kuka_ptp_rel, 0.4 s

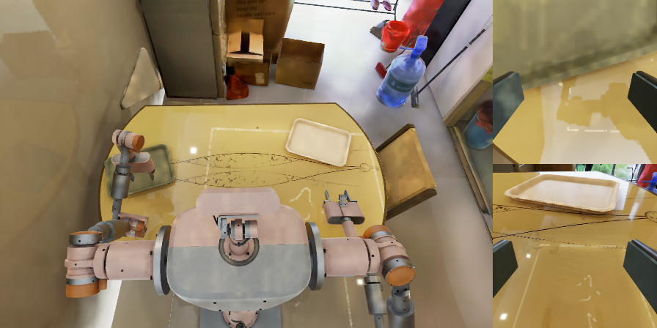R joints 60 -74 -79 -120 20 24 -1, 366 -423 78, 92 -2 -38, -2 -100 0, 78. L joints -114 -85 102 -110 -14 132 -19, 447 416 98, -1 -1 -100, 2 -100 1, 78. Camera -193 -1 1250, 52 -3 -85, -2 -100 2

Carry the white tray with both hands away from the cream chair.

R: PTP_REL {A1 8.69, A2 5.87, A3 2.06, A4 1.27, A5 9.15, A6 13.28, A7 3.55}
R: GRIP(58.4)
L: PTP_REL {A1 0.12, A2 0.00, A3 0.00, A4 -0.01, A5 0.00, A6 0.00, A7 0.00}
